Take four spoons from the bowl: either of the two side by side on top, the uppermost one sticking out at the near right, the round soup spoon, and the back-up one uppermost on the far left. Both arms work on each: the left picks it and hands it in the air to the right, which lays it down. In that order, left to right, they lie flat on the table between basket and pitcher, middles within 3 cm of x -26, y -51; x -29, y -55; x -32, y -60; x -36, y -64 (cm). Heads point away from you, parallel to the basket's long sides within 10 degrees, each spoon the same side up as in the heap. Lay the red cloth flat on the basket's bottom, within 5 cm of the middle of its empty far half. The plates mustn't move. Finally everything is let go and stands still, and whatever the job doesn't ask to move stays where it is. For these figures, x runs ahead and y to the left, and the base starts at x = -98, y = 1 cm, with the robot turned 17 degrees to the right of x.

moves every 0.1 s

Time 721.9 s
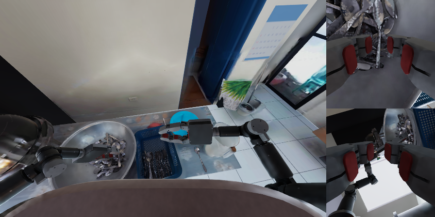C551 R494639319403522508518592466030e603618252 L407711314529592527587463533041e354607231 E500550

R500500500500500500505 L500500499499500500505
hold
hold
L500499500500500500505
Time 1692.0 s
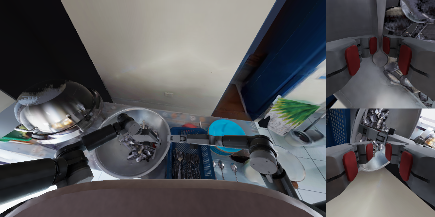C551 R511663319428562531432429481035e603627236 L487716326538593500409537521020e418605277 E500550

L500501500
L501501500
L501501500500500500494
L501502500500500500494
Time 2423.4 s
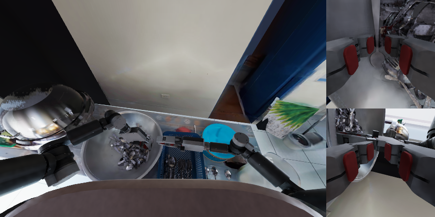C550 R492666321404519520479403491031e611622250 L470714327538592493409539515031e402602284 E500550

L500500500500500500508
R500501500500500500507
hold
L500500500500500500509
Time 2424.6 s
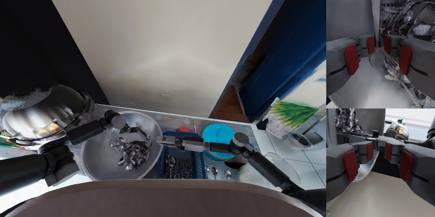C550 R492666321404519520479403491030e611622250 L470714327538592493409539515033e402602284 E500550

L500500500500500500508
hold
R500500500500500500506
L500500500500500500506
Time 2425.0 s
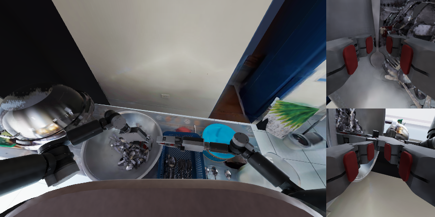C550 R492666321404519520479403491027e611622250 L470714327538592493409539515037e402602284 E500550

hold
R500500500500500500506
hold
L500501500500500500506
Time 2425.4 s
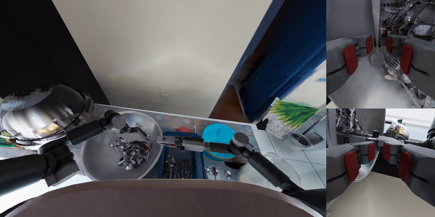C550 R492666321404519520479403491028e611622250 L470714327538592493409539515034e402602284 E500550

R500500499500500500507
hold
hold
R500501500500500500505
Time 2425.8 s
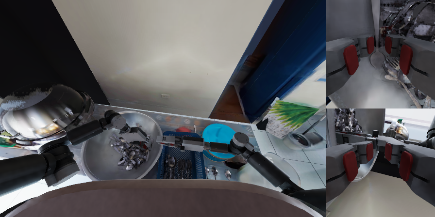C550 R492666322404519520479403491033e611622250 L470714327538592493409539515033e402602284 E500550

hold
L500500500500500500506
hold
hold
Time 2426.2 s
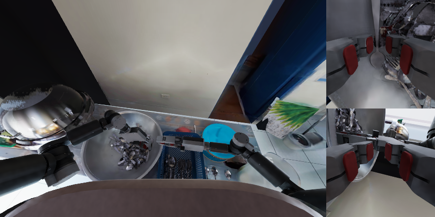C550 R492666321404519520479403491029e611622250 L470714327538592493409539515037e402602284 E500550

L500500500500500500505
hold
hold
L500500500500500500506
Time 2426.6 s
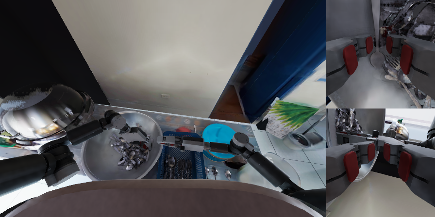C550 R492666321404519520479403491028e611622250 L470714327538592493409539515035e402602284 E500550

hold
hold
L500500500500500500506
hold
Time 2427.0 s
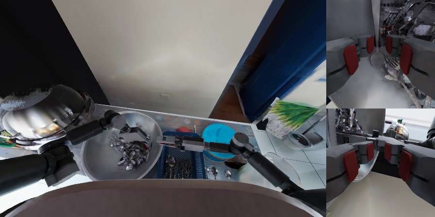C550 R492666321404519520479403491031e611622250 L470714327538592493409539515031e402602284 E500550

hold
L500501500500500500510
hold
R500500500500500500506
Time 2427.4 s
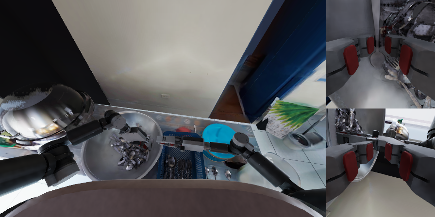C550 R492666321404519520479403491032e611622250 L470714327538592493409539515034e402602284 E500550

L500500500500500500508
hold
R500500500500500500505
L500500500500500500507
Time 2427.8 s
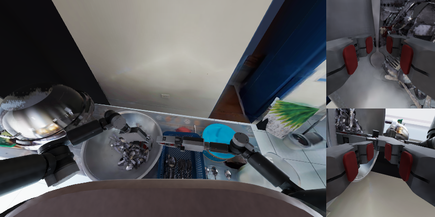C550 R492666321404519520479403491032e611622250 L470714327538592493409539515038e402602284 E500550

hold
R500500500500500500505
L500500500500500500507
hold
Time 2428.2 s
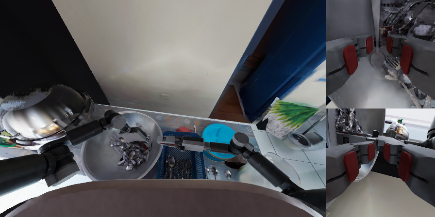C550 R492666321404519520479403491025e611622250 L470714327538592493409539515037e402602284 E500550

hold
L500500500500500500506
hold
hold
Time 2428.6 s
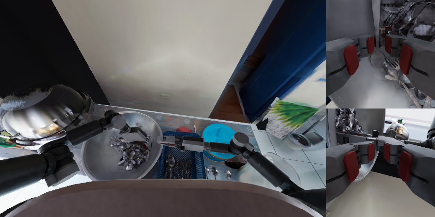C550 R492666321404519520479403491025e611622250 L470714327538592493409539515031e402602284 E500550

R500501500500500500506
hold
hold
R500500500500500500506
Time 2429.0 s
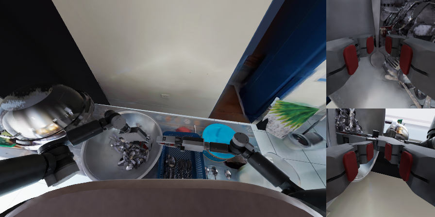C550 R492666321404519520479403491032e611622250 L470714327538592493409539515036e402602284 E500550

L500501500500500500506
hold
R500500500500500500505
L500500500500500500510
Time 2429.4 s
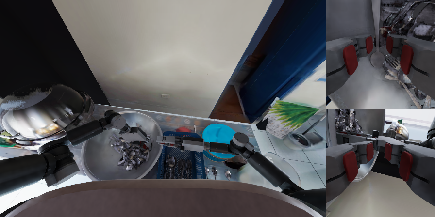C550 R492666321404519520479403491029e611622250 L470714327538592493409539515037e402602284 E500550

hold
hold
L500500500500500500508
hold
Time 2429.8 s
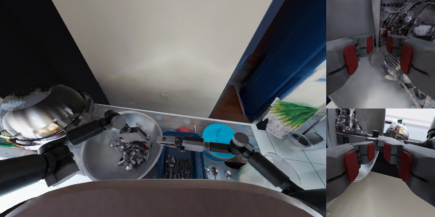C550 R492666321404519520479403491028e611622250 L470714327538592493409539515033e402602284 E500550

hold
L500501500500500500507
hold
hold
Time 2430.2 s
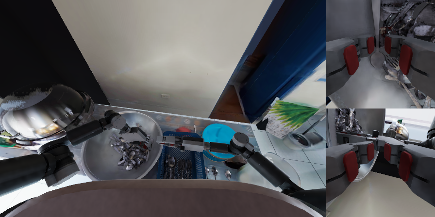C550 R492666321404519520479403491031e611622250 L470714327538592493409539515034e402602284 E500550

R500500500500500500505 L500500500500500500506
hold
hold
R500501500500500500505 L500500500500500500506
